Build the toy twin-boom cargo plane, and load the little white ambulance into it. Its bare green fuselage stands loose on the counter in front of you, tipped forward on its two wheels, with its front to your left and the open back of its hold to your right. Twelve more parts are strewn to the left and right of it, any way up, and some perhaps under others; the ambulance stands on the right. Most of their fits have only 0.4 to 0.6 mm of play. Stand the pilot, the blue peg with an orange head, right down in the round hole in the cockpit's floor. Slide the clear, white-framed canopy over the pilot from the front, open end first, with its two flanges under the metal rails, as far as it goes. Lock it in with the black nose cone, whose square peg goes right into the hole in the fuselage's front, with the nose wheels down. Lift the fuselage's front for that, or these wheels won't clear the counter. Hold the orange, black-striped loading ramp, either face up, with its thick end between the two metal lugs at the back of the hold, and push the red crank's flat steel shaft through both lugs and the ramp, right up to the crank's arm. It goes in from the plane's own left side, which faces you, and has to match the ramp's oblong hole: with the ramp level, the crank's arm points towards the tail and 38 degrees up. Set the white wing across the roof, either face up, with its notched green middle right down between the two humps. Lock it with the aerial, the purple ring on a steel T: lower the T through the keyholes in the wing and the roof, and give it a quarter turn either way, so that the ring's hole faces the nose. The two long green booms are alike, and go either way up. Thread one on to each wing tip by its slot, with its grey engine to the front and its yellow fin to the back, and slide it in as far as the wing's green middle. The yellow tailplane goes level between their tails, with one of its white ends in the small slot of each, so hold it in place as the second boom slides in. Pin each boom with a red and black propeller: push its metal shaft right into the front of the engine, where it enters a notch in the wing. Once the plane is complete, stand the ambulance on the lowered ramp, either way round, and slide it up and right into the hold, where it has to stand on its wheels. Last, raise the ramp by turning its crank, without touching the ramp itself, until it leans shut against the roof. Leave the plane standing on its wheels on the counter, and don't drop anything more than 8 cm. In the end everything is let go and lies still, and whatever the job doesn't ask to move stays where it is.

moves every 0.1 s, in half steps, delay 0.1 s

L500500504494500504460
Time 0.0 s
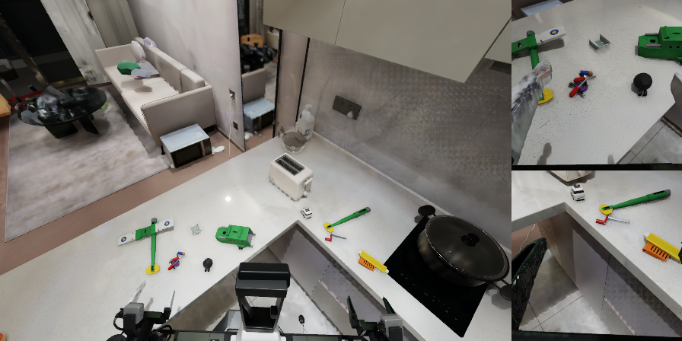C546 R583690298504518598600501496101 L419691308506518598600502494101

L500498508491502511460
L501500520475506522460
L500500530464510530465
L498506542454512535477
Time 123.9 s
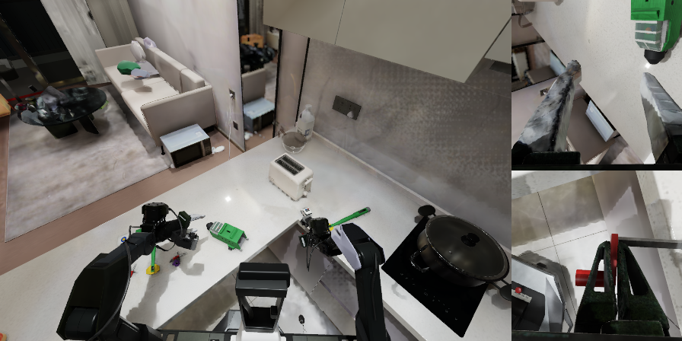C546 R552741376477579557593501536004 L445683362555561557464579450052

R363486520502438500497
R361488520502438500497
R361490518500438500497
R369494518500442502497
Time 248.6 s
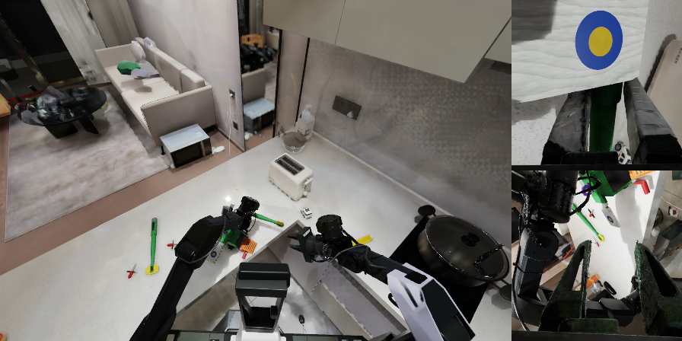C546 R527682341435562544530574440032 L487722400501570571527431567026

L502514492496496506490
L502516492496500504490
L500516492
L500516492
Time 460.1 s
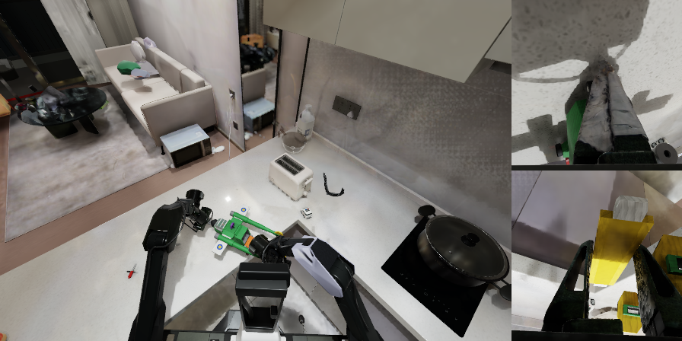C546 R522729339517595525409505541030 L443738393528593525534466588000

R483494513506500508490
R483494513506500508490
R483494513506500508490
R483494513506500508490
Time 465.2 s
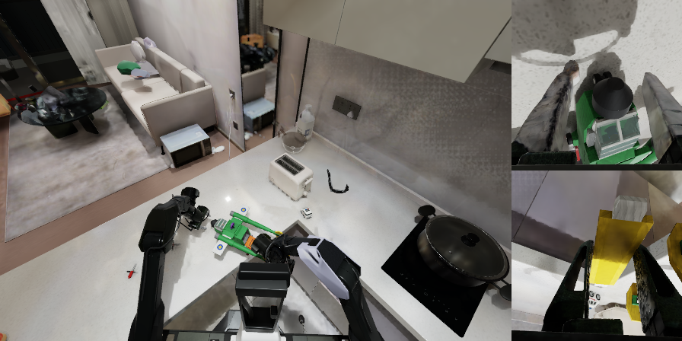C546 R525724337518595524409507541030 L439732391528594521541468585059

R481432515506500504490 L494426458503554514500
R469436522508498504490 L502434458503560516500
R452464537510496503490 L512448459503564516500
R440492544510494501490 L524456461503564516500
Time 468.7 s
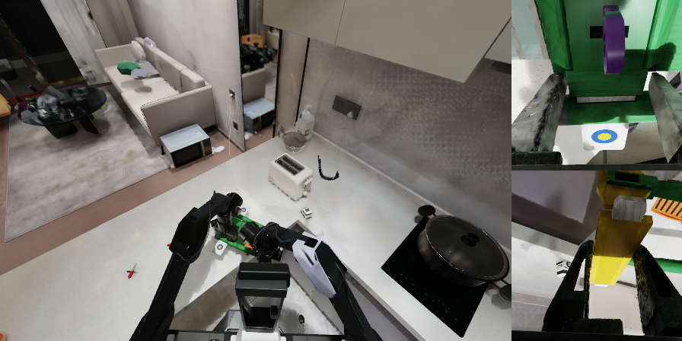C546 R514713347516593533408502539030 L467727369499600500588500452065

L492496492
L491494488
L489496487
L489496487
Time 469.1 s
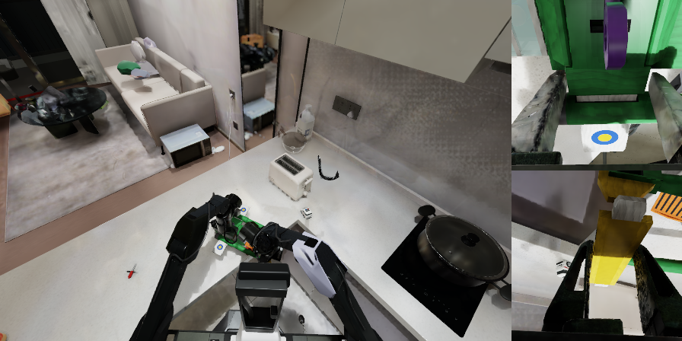C546 R514713347516593533408502539030 L467727369500600502588500452065

L489498487
L492500492
L494500496
L496498498
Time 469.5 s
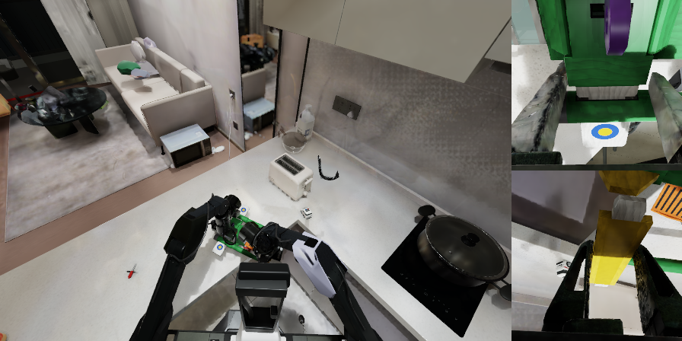C546 R514713347516593533408502539030 L466727367500600501588500452065

L496498498
L496498498
hold
hold
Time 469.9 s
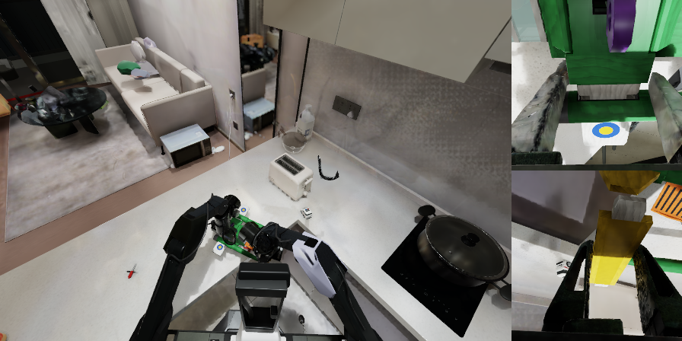C546 R514713347516593533408502539030 L465727367500600500588500453065

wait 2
L500500498
L498500496
L496500492
L493500488
L493500484
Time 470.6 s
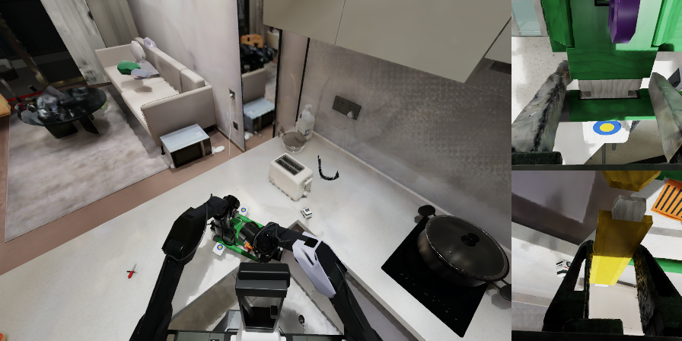C546 R514713347516593533408502539030 L465727366500600500588500453065

L493500484
L493500488
L496500492
hold
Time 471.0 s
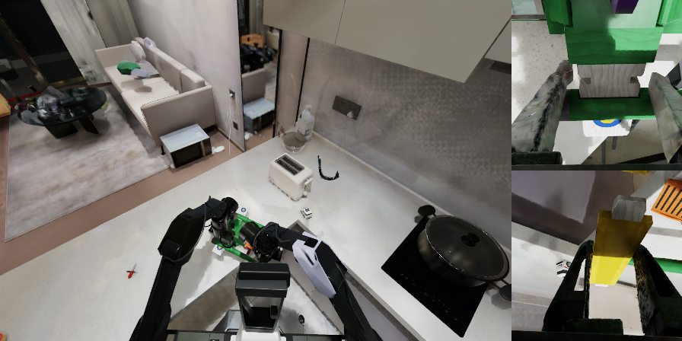C546 R514713347516593533408502539030 L463727363500600500588500453065

hold
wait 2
R500504504 L502496502
R501508510498502502490 L502492502
R499518516498504502490 L502478500
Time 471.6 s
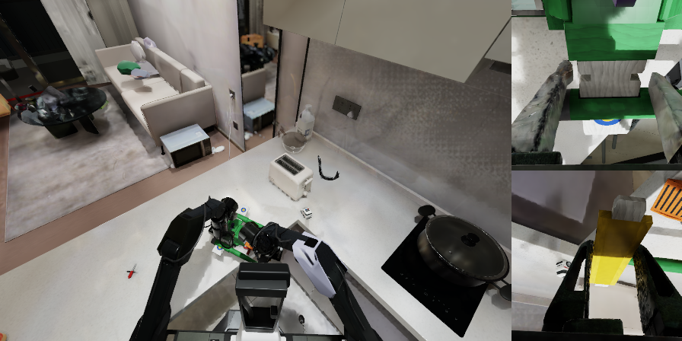C546 R514713347516593533408502539030 L463726363500600499588500453065

R499524520500504502490 L502466500
R501530512 L498466492506500498500
R502532504 L493470482512500495500
R504532498 L484482467516500493500
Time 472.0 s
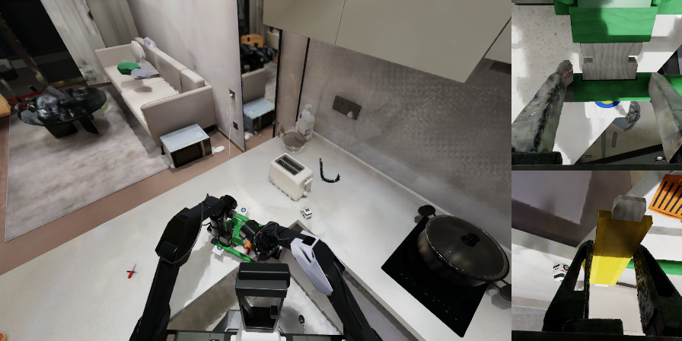C546 R513717350515593534409500541030 L462721362501600501588500453065

R502530498 L479492457519500491500
R502524498 L477504455517500491500
R502520498 L482510459514500493500
R502512500 L489524479508500498500
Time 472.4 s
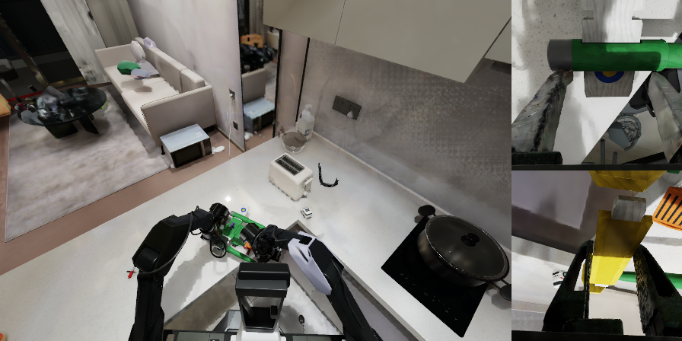C546 R513721350515593534409500541030 L459721355507599512589500454065

R504508500 L496532492
R502504500 L502532502
L504530502500500500500
L502522502
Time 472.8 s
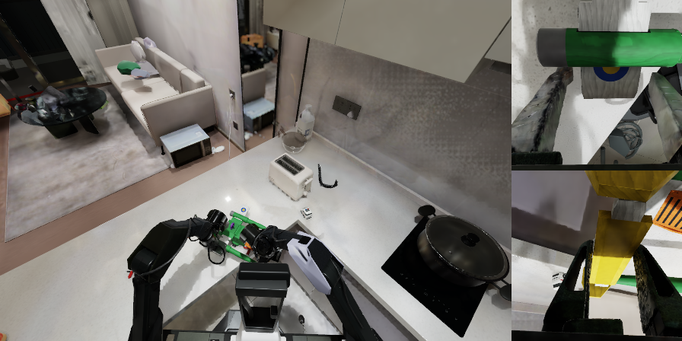C546 R513722350515593533409500540030 L458725353508599515589500454065

L502516502
L502508502
L502506502
L502504502
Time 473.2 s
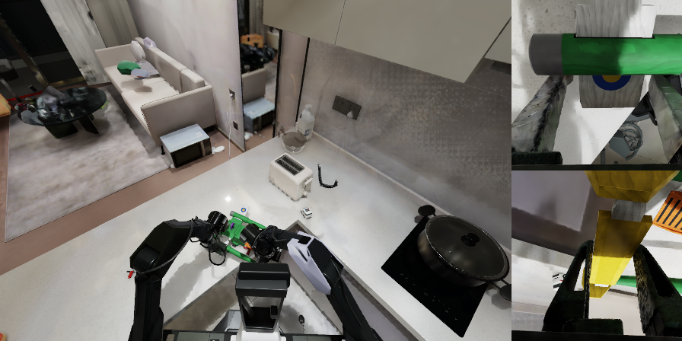C546 R513723350515593533409500540030 L458727353508599515589500454065

L502504502
L502504502
L502504502
hold
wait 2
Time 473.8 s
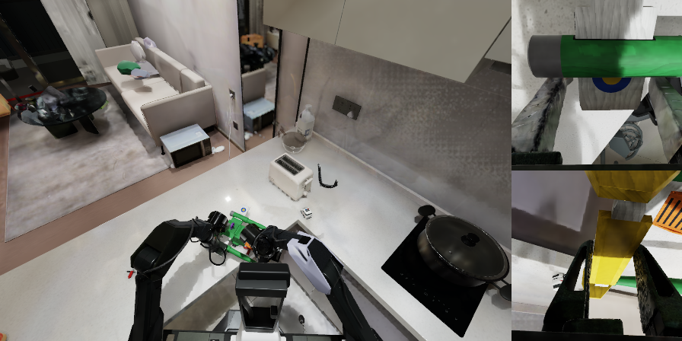C546 R514723350515593533409500540030 L458728353508599515589500454065

hold
R498502500500504498490
R496504502502506498490
R498512502
R504518502
R504516502
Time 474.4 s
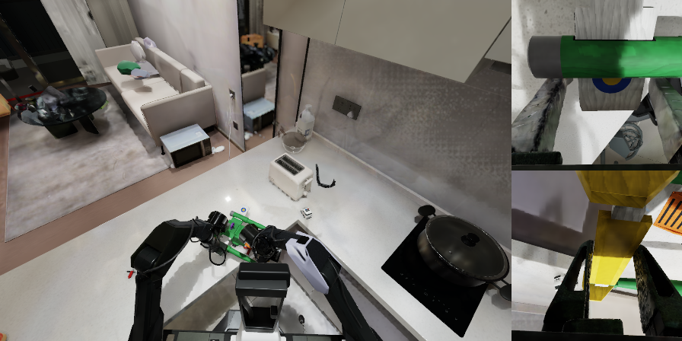C546 R513724350516593533409501542030 L458728353508599515589500454065

R504512502
R502506502
hold
hold
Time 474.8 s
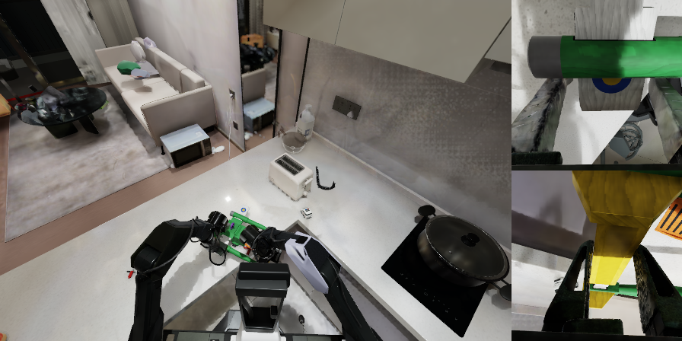C546 R514726350516593533409501542030 L458728353508599515589500454065

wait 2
R502500502
R502500504
R502500508
R505500510
R505500510
R505498512
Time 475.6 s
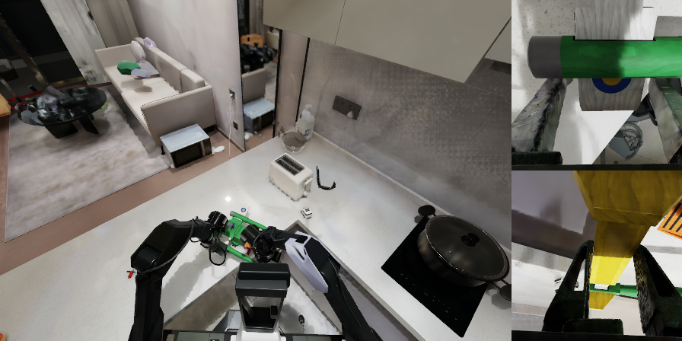C546 R514726351517593533410501543030 L458728353508599515589500454065

R505498514
R507500510
R506500508
R504500506
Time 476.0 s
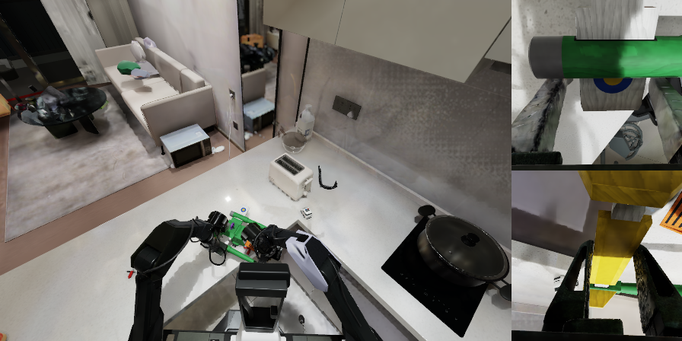C546 R515726353517593533409501542030 L458728353508599515589500454065

R502498504
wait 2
L504500504
L507502510502498500500
L509502512
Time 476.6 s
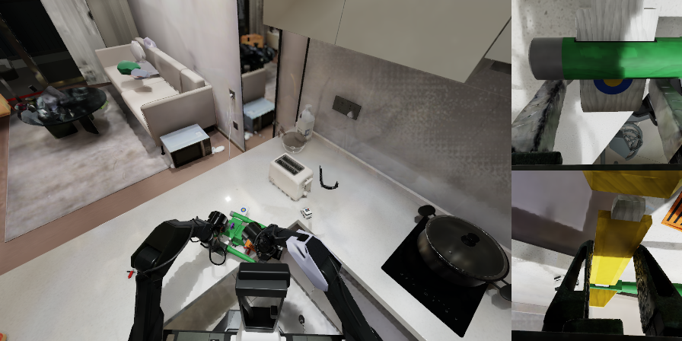C546 R516726353517593533410501543030 L458728354508599515589500454065

L509502512
L511500513
L511498515
L511498513
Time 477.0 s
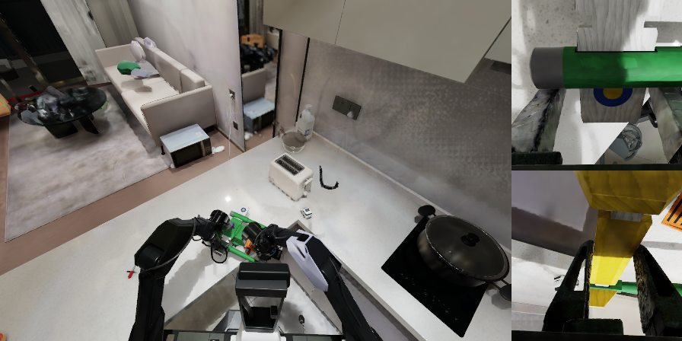C546 R516726353517593533410501543030 L459729356507599515589500454065

L509498512
L506498508
L504498506
L502498504
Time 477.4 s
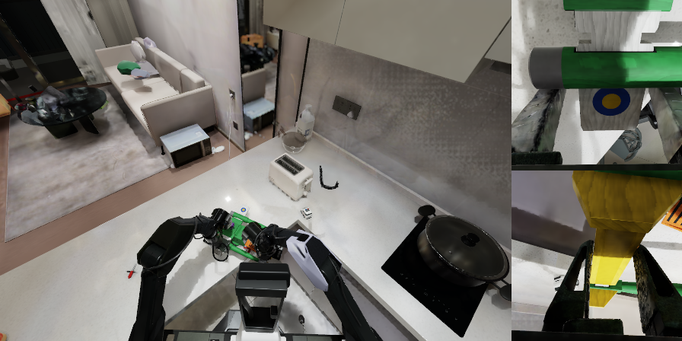C546 R516726353517593533410501543030 L460729357507599515589500454065

L502498502
L502496502
L502496502
L502498502
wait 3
R500500502496498502490
R500500502494494502490
R502500504496496502490
R502500504
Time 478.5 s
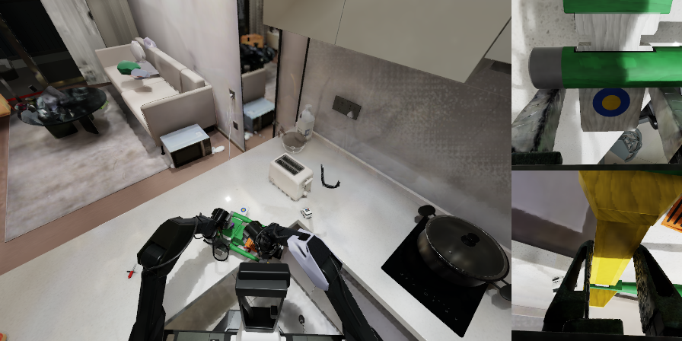C546 R516726354516594531409502541029 L461729358507599515589500454065

R502500502
R502500502
hold
hold
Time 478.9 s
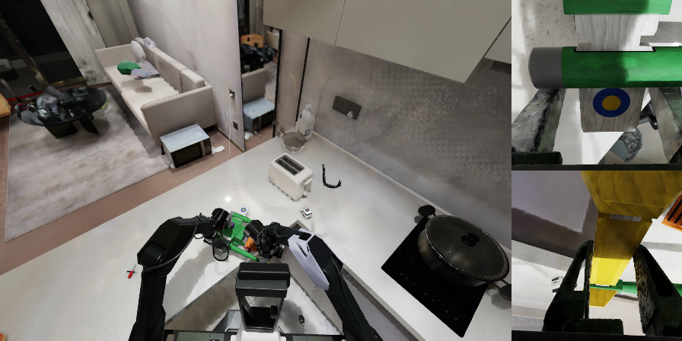C546 R516726354515594531409501541029 L461729358508598516589500454065

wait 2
L500500502
L502500502
L504498506
L504500506
L504502508
L504504508
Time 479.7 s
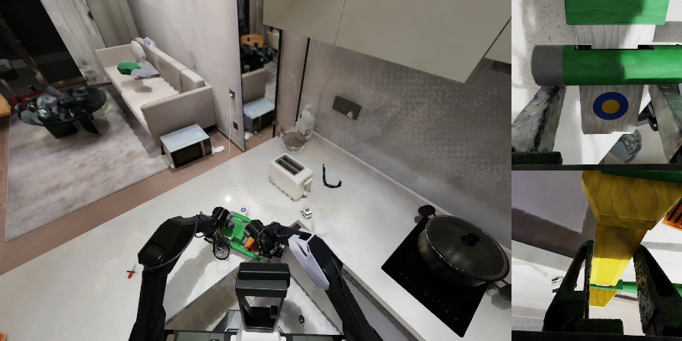C546 R516726354515594531409501541029 L461728359508598516589500454065

L504502506
L502502504
hold
hold
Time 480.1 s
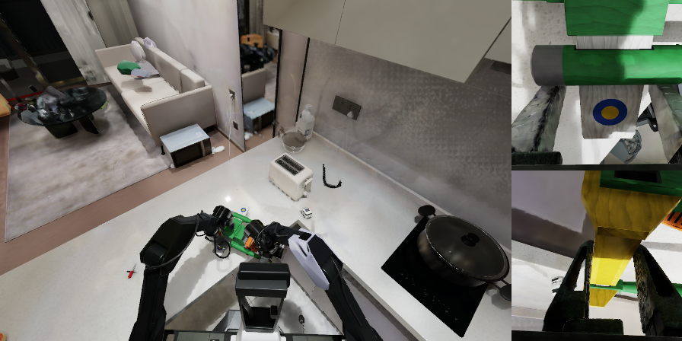C546 R516726354515594531409501541029 L462728360508598516589500454065

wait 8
L500502500
L502502502
L502500506
L505500510
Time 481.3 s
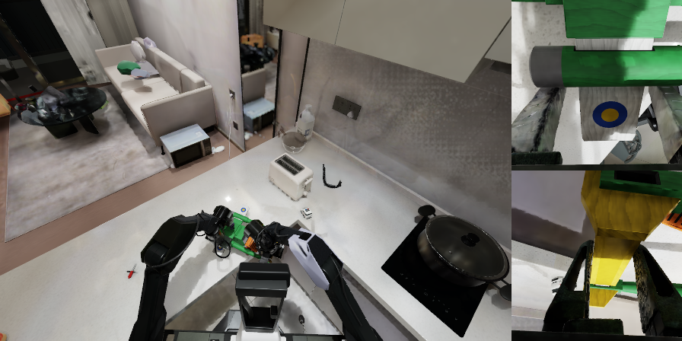C546 R516726354515594531409501541029 L462728360507599515589500454065

L505498510
L505498510
L502498506
L502498506
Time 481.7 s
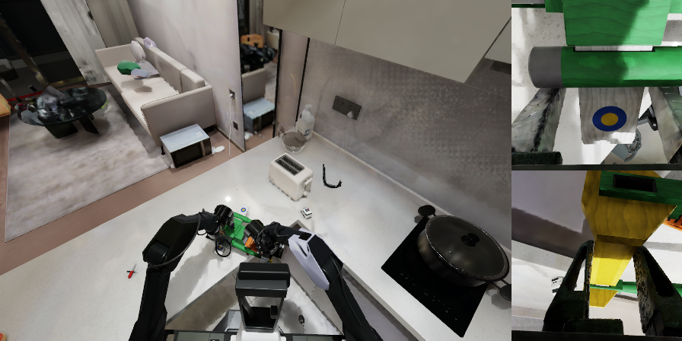C546 R516726354515594531409501541029 L463728361507599515589500454065

L502498506
L502498504
L502498504
L502498504
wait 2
R500500498
R498500496
R498500496
R498500494
R498500494
R496500492
R496500492
R498500492
R498500492
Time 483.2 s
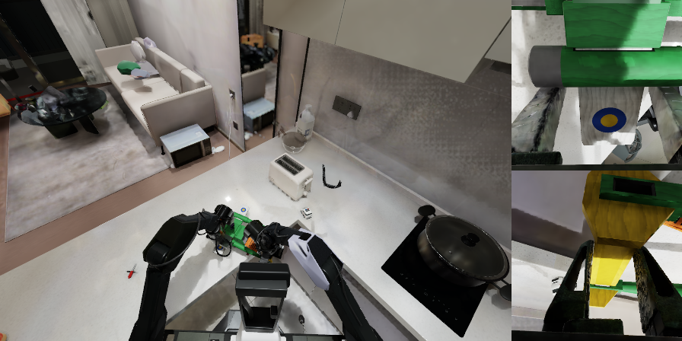C546 R516726354515594531409501541029 L463728362507599515589501454065

R498500494
R498500496
hold
hold
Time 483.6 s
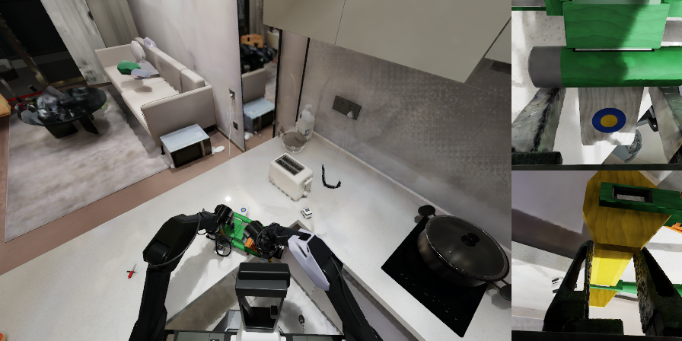C546 R516726353515594531409501541029 L463728362507599515589501454065

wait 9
L498498498
L496494494
L493478488
L491460485
L477450485494506500500
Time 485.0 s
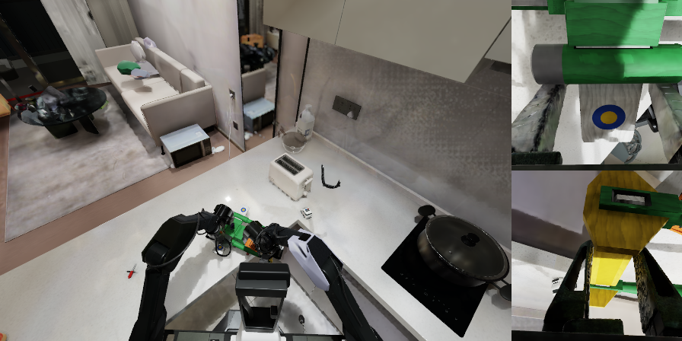C546 R516726353515594531409501541029 L463726362508598516589501454065

L465450486488514501500
L427470492480528495500
L398488498473538490500
L370506502473540484500
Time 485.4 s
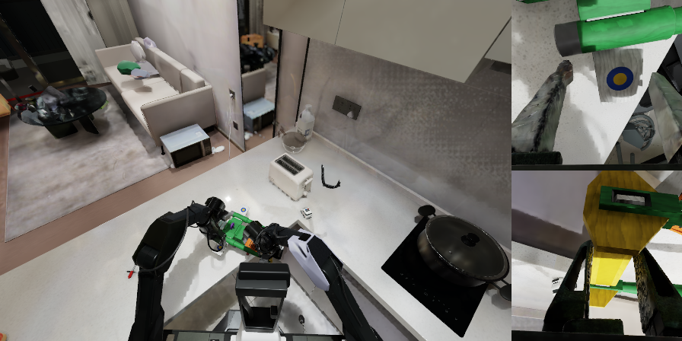C546 R516726353515594531409501541029 L456718361515599508578493438065

L366518502476540475500
L362528500484536467500
L364532500490532461500
L366536498502526458500
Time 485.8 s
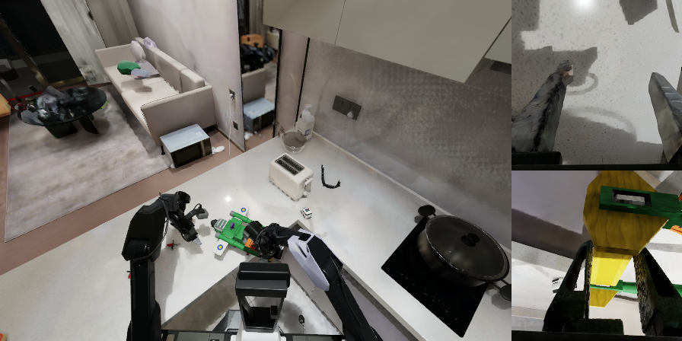C546 R516726353515594531409501541029 L433719363535593492549475417065

L370540500511520455500
L372544498521514457500
L374548499529508456500
L386550497534502462500
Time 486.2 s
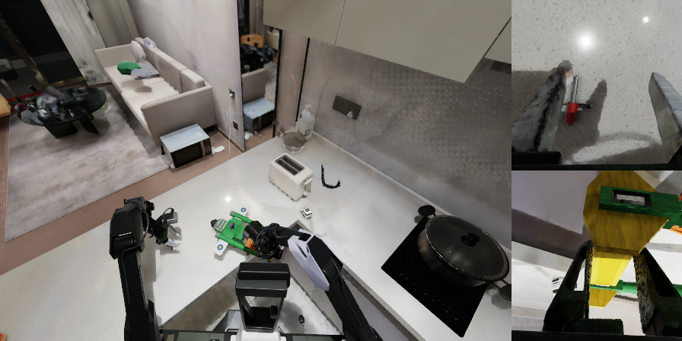C546 R516726353515594531409501541029 L409726366560580498523480405065

L394550496536498468500
L427536492525496478500
L455526491511494485500
L485510491504496492500
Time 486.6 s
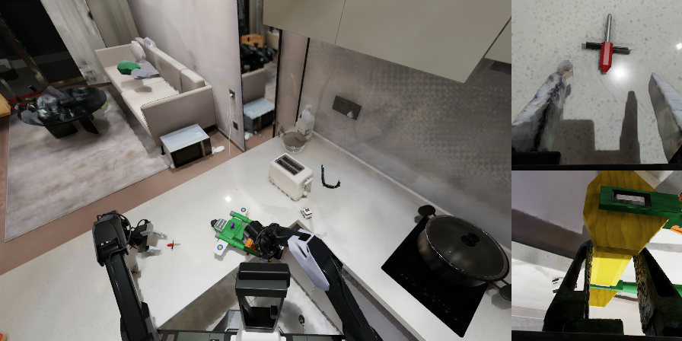C546 R516726353515594531409501541029 L391734367573566515520501402065

L498502492498498494500
L503498490494498496500
L503498490494498496500
L503500490494498496500
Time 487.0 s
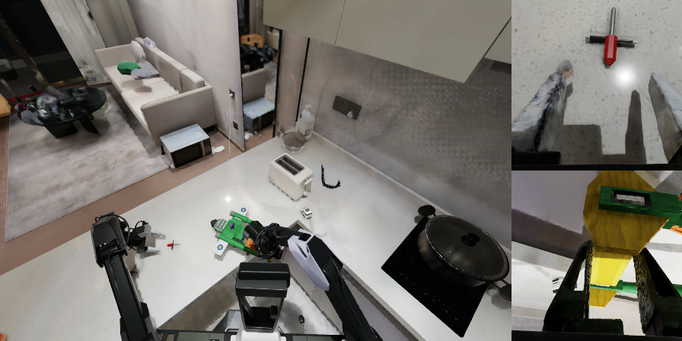C546 R516726353515594531409501541029 L390734368574565517520503402065

L503500490494498496500
L502498492
L500498494
hold
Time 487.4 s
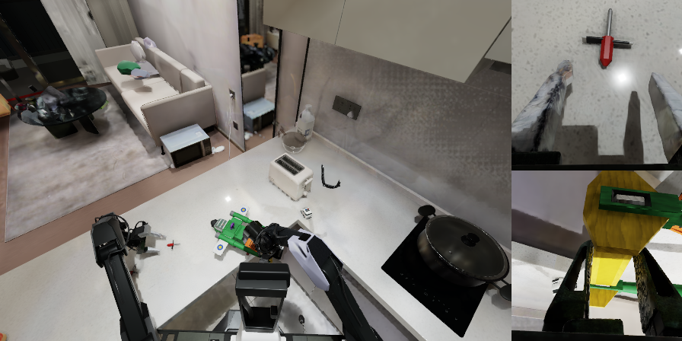C546 R516726353515594531409501541029 L391734367575564516520501402065

hold
hold
hold
L500500500500500500468
L500500500500500500468
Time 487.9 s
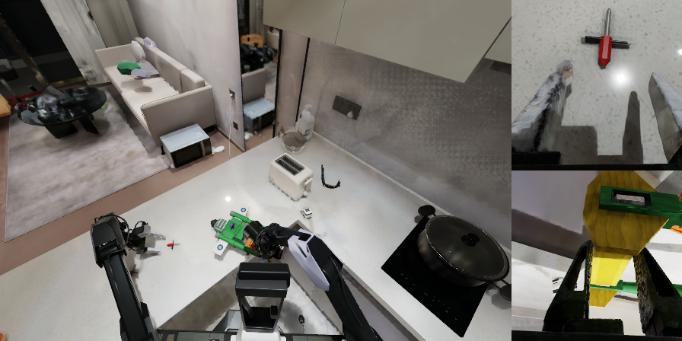C546 R516726353515594531409501541029 L391734367575564516520501402060

L500500500500500500480
hold
hold
hold
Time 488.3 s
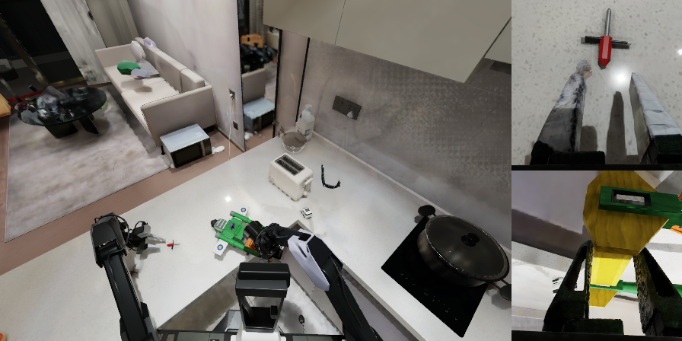C546 R516726353515594531409501541029 L391734367575564516520501402035

hold
L508506502500504500500
L516512505498510500500
L529522508498514498500
L541532512498518498500
L541532510498514500500
L535528508500508500500
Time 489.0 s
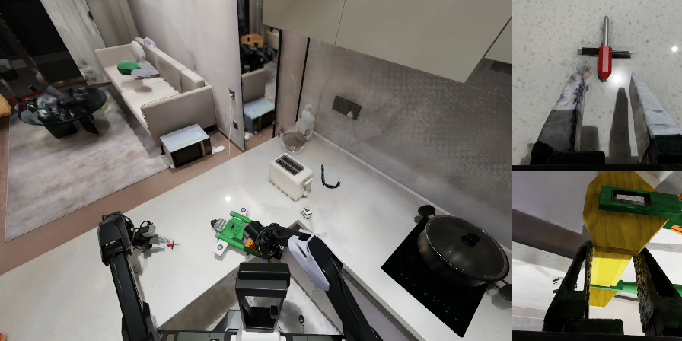C546 R516726353515594531409501541029 L395738368577564509513499401035

L524520505
L516512501
L510502501
L506498504
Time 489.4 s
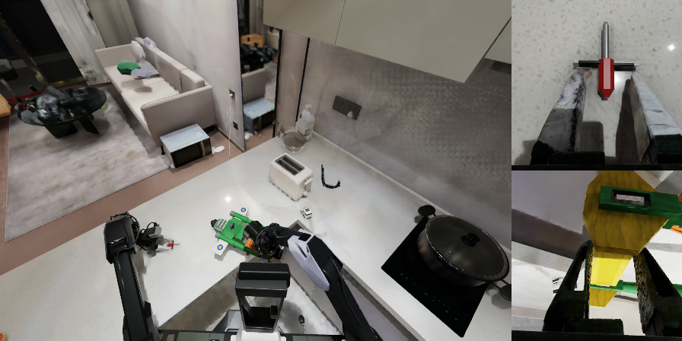C546 R516726353515594531409501541029 L399742368577564507511498401035

L504498504
L504498504
L502498504
L502498504
L502498504
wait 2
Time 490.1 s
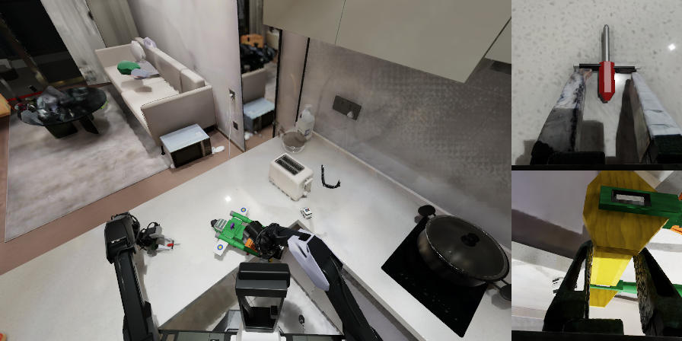C546 R516726353515594531409501541029 L400742368577564507510499401035

hold
L500500500500500500465
L500500500500500500465
L500500500500500500479
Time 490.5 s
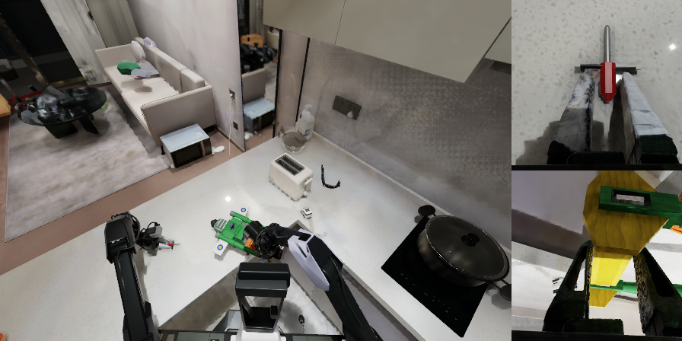C546 R516726353515594531409501541029 L400742368577564507510499401016

L500500500500500500490
L500500500500500500490
L500500500500500500490
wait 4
L502492500
L502484500
L518468505506508500490
